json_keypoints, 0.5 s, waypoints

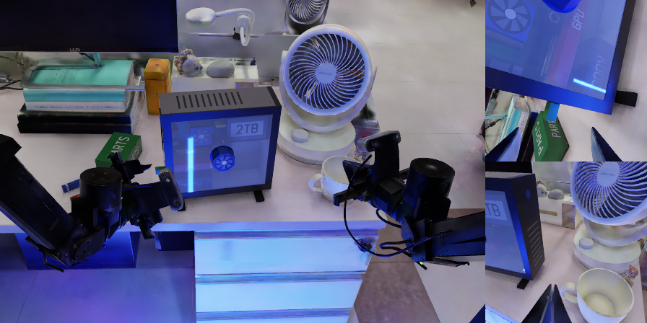R 406 -207 176, 83 52 -18, 53 -85 1, 0. L 387 164 105, 93 -25 -27, -35 -39 -85, 58. Camera -246 -40 699, 77 4 -64, 9 -99 5
{"right": {"points": [306.1, -269.2, 197.8, 400.9, -198.3, 175.8, 411.5, -215.2, 175.9]}, "left": {"points": [275.1, 194.1, 136.8, 372.9, 148.6, 71.2, 400.4, 179.0, 138.0]}}

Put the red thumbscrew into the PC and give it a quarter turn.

{"right": {"points": [306.2, -269.4, 197.6, 401.0, -198.4, 175.6, 411.6, -215.3, 175.7]}, "left": {"points": [281.9, 267.3, 128.6, 367.6, 206.8, 63.2, 399.3, 239.6, 101.7]}}
